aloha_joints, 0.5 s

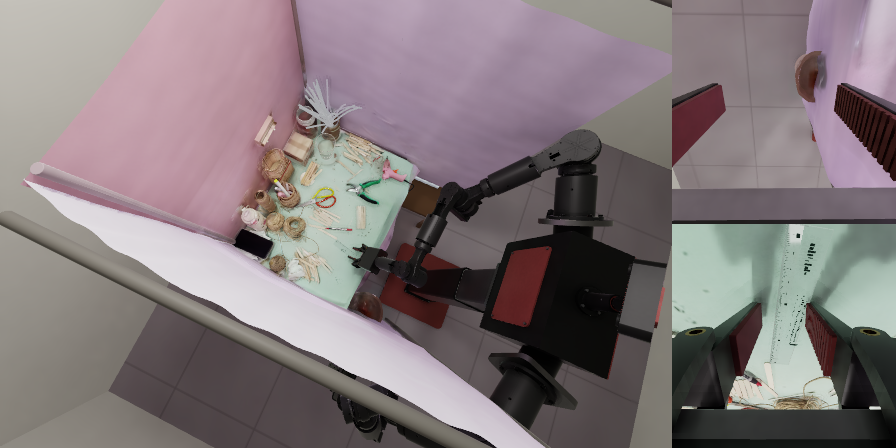R joints -37 115 -149 52 9 -84 94, 489 80 18, 44 -4 -90, 9 100 0, 38. L joints 51 70 -96 -113 -49 143 -50, 368 478 180, -1 1 -100, 2 -100 -1, 86. Camera 531 206 1232, 7 -18 -98, -91 -42 1
[0.890, 1.229, -1.675, -1.973, -0.853, 2.491, -0.869, 1.00, -0.642, 2.014, -2.607, 0.907, 0.163, -1.470, 1.646, 0.45]

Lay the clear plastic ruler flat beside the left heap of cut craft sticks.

[0.881, 1.229, -1.673, -1.967, -0.856, 2.493, -0.869, 1.00, -0.619, 2.014, -2.618, 0.892, 0.193, -1.464, 1.663, 0.35]
